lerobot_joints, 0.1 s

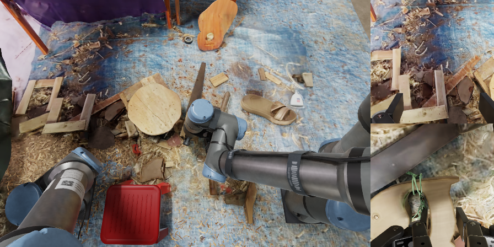R joints -18 -116 -121 -27 93 182, 274 -6 29, -1 11 -99, -94 34 5, 36. L joints -45 -54 -111 -85 70 40, 375 528 467, 45 -2 -89, 0 -100 3, 87. Camera 69 2 814, 32 1 -95, 1 -100 -1
{"right_j1.pos": -17.9, "right_j2.pos": -116.1, "right_j3.pos": -121.3, "right_j4.pos": -27.1, "right_j5.pos": 92.6, "right_j6.pos": 181.8, "right_grip.pos": 41, "left_j1.pos": -45.4, "left_j2.pos": -54.5, "left_j3.pos": -111.4, "left_j4.pos": -85.2, "left_j5.pos": 70.4, "left_j6.pos": 39.8, "left_grip.pos": 99}

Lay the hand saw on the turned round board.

{"right_j1.pos": -17.5, "right_j2.pos": -115.4, "right_j3.pos": -121.5, "right_j4.pos": -27.3, "right_j5.pos": 91.6, "right_j6.pos": 182.2, "right_grip.pos": 0, "left_j1.pos": -45.4, "left_j2.pos": -54.5, "left_j3.pos": -111.4, "left_j4.pos": -85.2, "left_j5.pos": 70.4, "left_j6.pos": 39.8, "left_grip.pos": 100}
